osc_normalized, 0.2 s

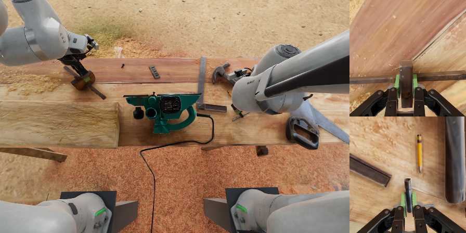R 392 -299 27, 0 1 -100, 42 -91 -1, 13. L 549 385 56, 0 -1 -100, -70 -71 0, 25. Camera 68 5 694, 40 -3 -91, -2 -100 2

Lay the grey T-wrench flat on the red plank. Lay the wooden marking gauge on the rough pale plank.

[-0.001, -0.001, 0.119, 0.000, 0.000, 0.000, 1.00, 0.004, -0.004, 0.189, 0.000, 0.000, 0.000, 0.99]
